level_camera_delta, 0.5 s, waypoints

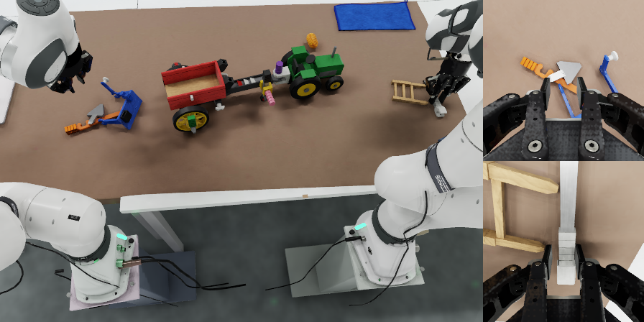R 654 892 671, 1 97 -25, 100 1 9, 30. L -461 731 600, -27 94 21, 59 -1 81, 35. Camera 914, 0 90 44, 100 0 0

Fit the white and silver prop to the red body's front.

R502505503500501499501 L500500500500500500501
